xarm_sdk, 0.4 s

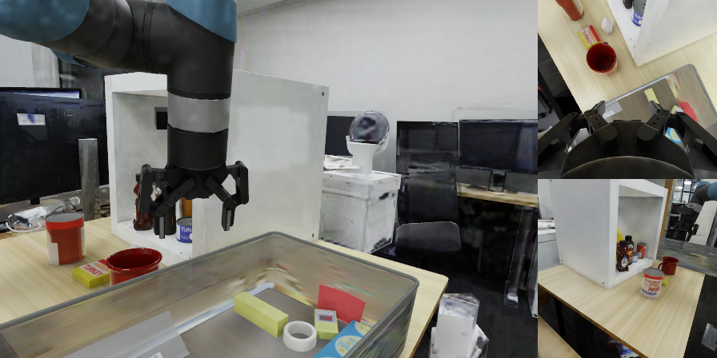R 454 -250 169, 15 21 -97, 86 -50 2, 85. Camera 140 -600 330, 80 57 -18, 58 -81 4
arm.set_servo_cartesian([454.3, -250.1, 168.8, 178.6, -15.0, 60.0])
arm.set_gripper_position(849)

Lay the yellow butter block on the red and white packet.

arm.set_servo_cartesian([519.8, -319.8, 126.2, 180.2, -0.8, 81.9])
arm.set_gripper_position(450)
